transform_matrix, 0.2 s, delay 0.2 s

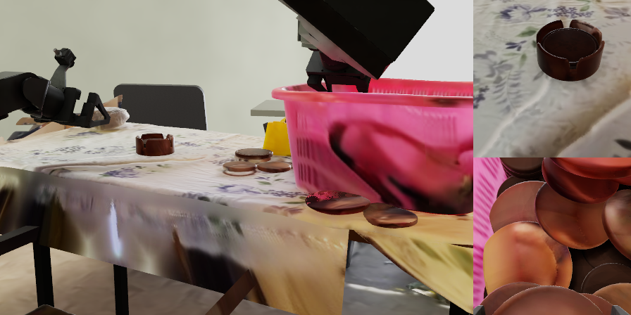R 624 -249 161, 68 2 -73, 2 -100 -1, 63. L 438 227 107, 92 1 -40, 1 -100 -1, 100. Camera -320 -555 250, 85 49 -21, 50 -87 0
right matrix: 0.732 0.015 0.681 0.624 0.007 -1.000 0.015 -0.249 0.682 -0.007 -0.732 0.161; gripper: 0.063
left matrix: 0.396 0.009 0.918 0.438 -0.002 -1.000 0.011 0.227 0.918 -0.007 -0.396 0.107; gripper: 0.100

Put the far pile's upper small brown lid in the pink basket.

right matrix: 0.736 -0.006 0.677 0.624 -0.002 -1.000 -0.007 -0.269 0.677 0.003 -0.736 0.144; gripper: 0.022
left gripper: 0.099
